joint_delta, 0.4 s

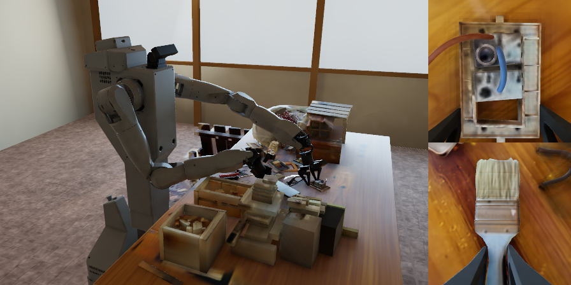R joints -22 8 29 79 38 -49 57, 610 205 24, 28 58 -77, 90 -43 0, 20. L joints 71 36 -90 -49 68 45 20, 821 292 17, 35 -21 -91, -45 -89 3, 70. Torso joints -276. Base. Head 0 58. Camera 1140 -1503 871, -41 84 -34, 90 44 0

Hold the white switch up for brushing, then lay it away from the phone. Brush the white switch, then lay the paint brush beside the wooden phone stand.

R500498503496498502495480 L500494496511497494508459 B500500500
